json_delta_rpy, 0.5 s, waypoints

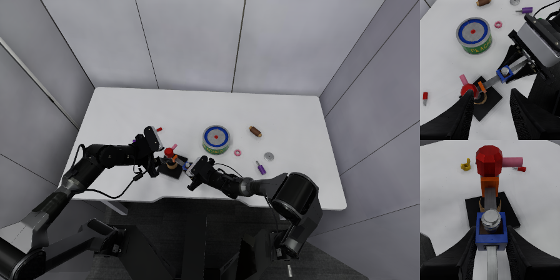R 253 48 101, 47 70 -54, 83 -56 0, 29. L 239 127 250, 38 -52 -76, -88 -46 -12, 38. Camera -89 -22 936, 50 -1 -87, 2 -100 2

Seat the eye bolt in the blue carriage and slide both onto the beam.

{"right": {"position": {"x": 2.0, "y": 3.1, "z": 0.8}, "rotation": {"roll": 0.3, "pitch": -0.1, "yaw": 0.1}, "grip": 0.00}}
